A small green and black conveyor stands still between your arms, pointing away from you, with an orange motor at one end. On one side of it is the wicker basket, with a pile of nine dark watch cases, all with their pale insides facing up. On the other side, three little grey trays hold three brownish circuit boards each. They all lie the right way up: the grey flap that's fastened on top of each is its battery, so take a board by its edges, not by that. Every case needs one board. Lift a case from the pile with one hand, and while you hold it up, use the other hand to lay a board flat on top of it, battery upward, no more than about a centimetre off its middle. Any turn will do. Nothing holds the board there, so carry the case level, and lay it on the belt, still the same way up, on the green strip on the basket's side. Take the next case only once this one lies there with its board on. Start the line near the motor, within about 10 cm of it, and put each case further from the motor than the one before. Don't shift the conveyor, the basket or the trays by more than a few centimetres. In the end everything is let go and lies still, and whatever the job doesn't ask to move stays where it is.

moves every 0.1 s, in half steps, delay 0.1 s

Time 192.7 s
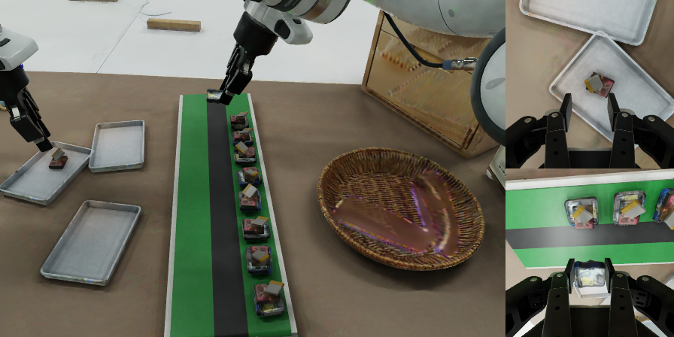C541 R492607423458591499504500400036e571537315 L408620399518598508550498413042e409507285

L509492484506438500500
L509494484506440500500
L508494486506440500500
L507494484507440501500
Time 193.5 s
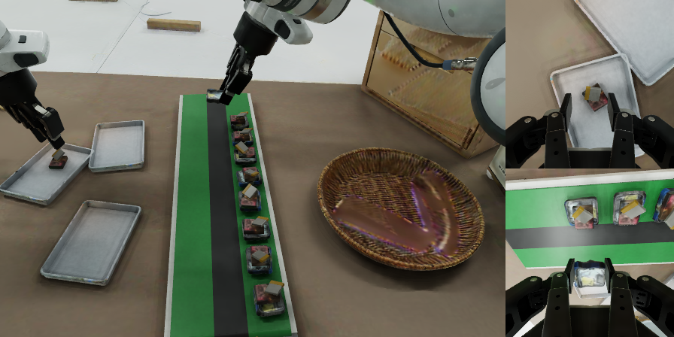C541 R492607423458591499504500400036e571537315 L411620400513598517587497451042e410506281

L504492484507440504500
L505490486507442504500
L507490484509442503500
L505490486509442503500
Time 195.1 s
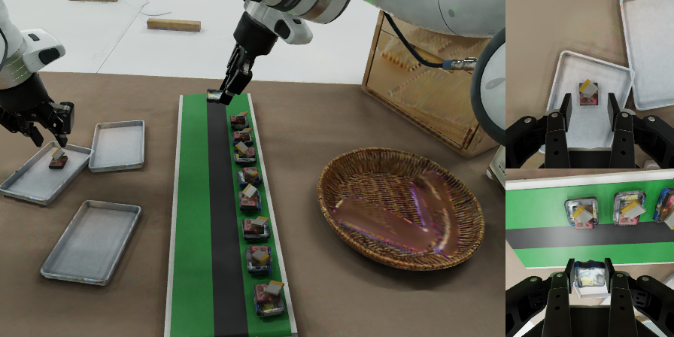C541 R492607423458591499504500400036e571537315 L412619397500597525600500500042e411503276

L500502506
L500502506
L500502506
L500502506
L500502506
L500502506
L500502506
L500504492499498501500
L501506479
L501524470500496500500
L500542462499494499500
L501554470
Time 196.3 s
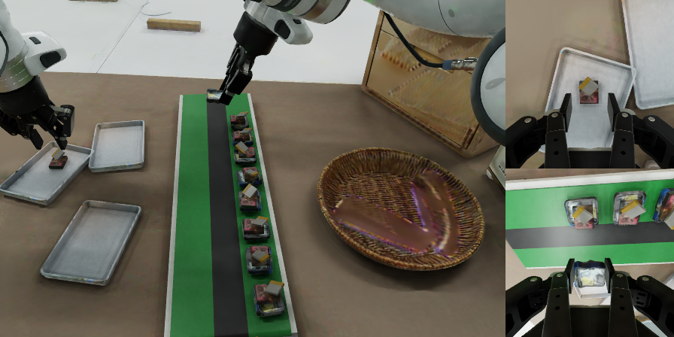C541 R492607423458591499504500400036e571537315 L412621395499597525600501501042e411503276

L501558484
L501548496
L504538501
L506524503
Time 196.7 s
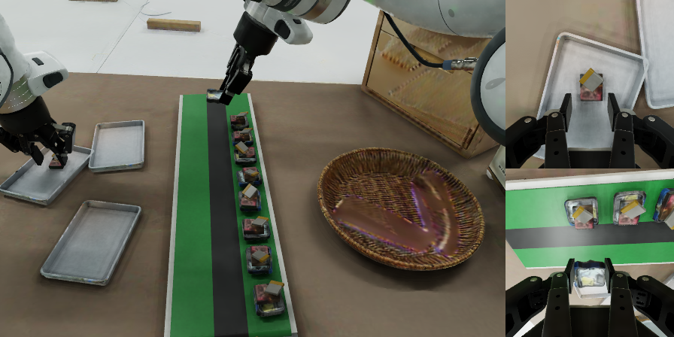C541 R492607423458591499504500400036e571537315 L411628394498597524600501502042e412504278

L504512501
L504506501
L503502500
L503502500
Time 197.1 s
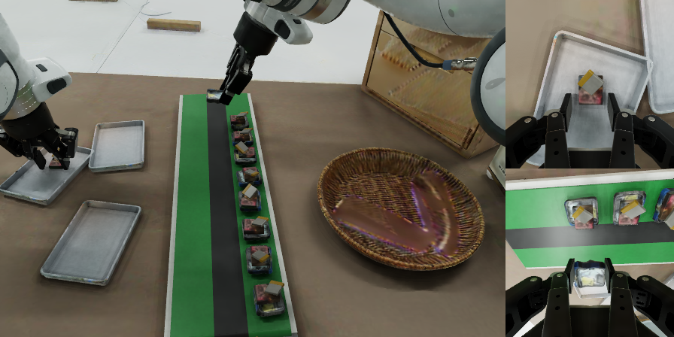C541 R492607423458591499504500400036e571537315 L412630394498597524600501503042e413505279

hold
hold
hold
L497502500500500500460
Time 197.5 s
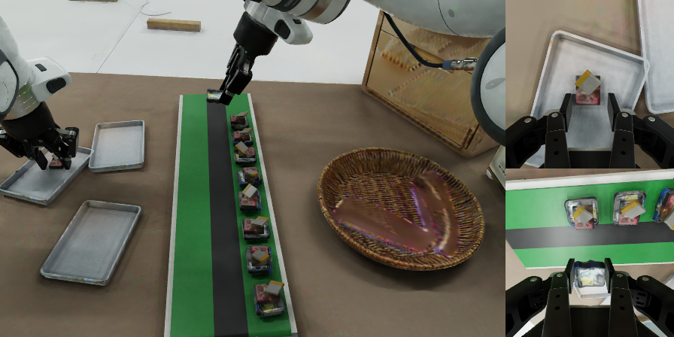C541 R492607423458591499504500400036e571537315 L412630394500597524600500503042e413505279

L500500500500500500460
L500500500500500500460
L501500499500500500473
L500500500500500500475
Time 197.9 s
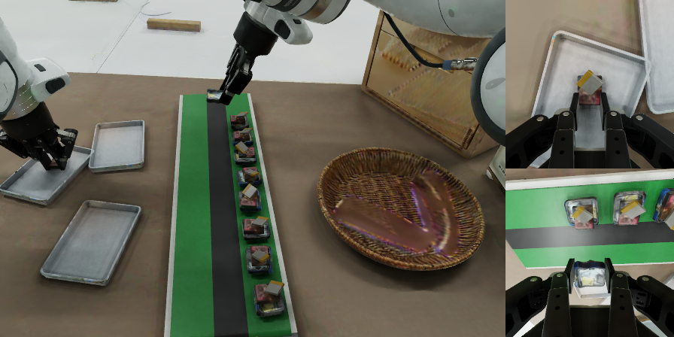C541 R492607423458591499504500400036e571537315 L412630394500597524600500503025e413505279

L500500500500500500475
L500500500500500500475
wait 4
R501500496499494501490 L500486500
R501500490499490501490 L500472500
R502500486499484501490 L500442500500508500490
R504500482500482500490 L500414497500516500490
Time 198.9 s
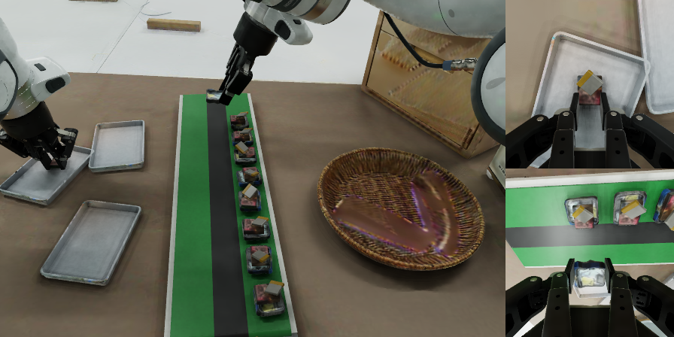C541 R492607423458591498506501400036e571537315 L412629394500597525600500502025e412505279

R505500480497482500490 L498406493499518501490
R505498477497482500490 L503398489496524502490
R505498477496480499490 L510396487494530503490
R507498479497480497490 L517394488494534503490
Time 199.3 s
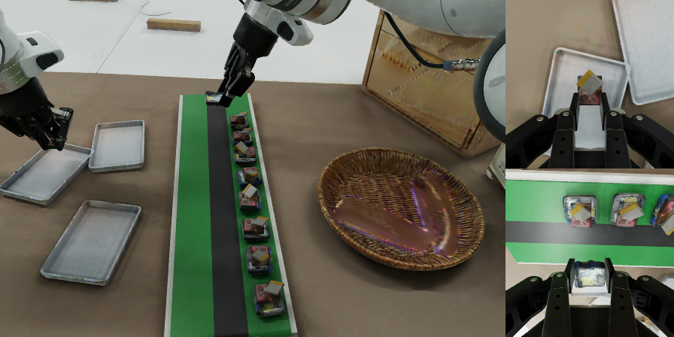C541 R492607421458590495515501401036e571537315 L414616396504596526600499491025e409502273

R507498484497484497490 L514418488496526504490
R507498487499484499490 L532434492496528504490
R507498487499484499490 L551446496494530506490
R508498486497482497490 L568450501494534506490
